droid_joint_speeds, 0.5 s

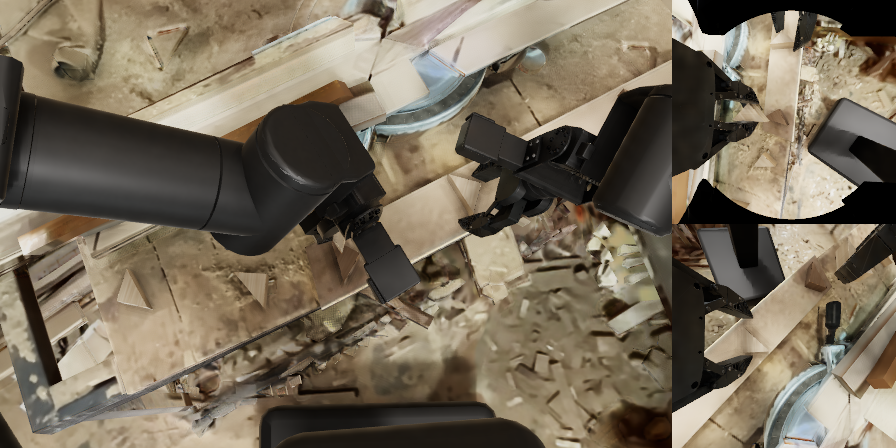R joints -74 -56 83 -116 -53 60 25, 438 -141 38, 12 36 -93, 95 -31 0, 72. L joints 54 160 50 -123 26 27 -51, 374 56 114, 9 6 -99, -53 85 0, 35. Camera 157 14 846, 28 6 -96, 1 -100 -6

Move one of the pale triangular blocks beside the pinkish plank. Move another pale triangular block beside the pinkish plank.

[-0.14, 0.01, 0.05, -0.05, 0.13, 0.05, 0.21, 0.27, 0.00, 0.00, 0.00, 0.00, 0.00, 0.00, 0.00, 0.86]
